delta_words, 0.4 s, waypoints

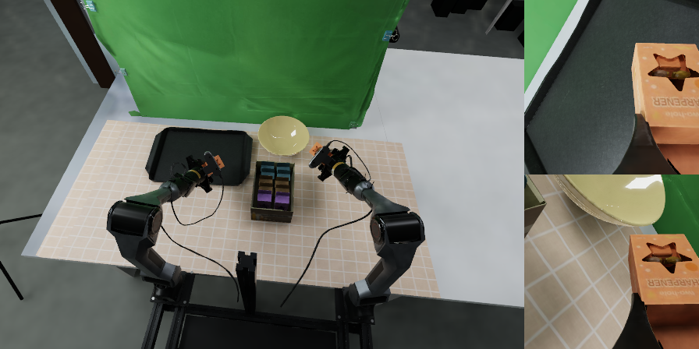R 258 839 619, -14 56 81, 59 -61 53, 45. L -192 880 584, 16 67 72, 50 58 -65, 45. Camera 982, 2 84 54, 100 -2 0

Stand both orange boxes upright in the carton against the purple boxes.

R left 60 up 40 near 80 tipnear 7 ccw 26 tipright 37 close 2 L right 40 up 40 near 50 cw 37 tipleft 38 close 2
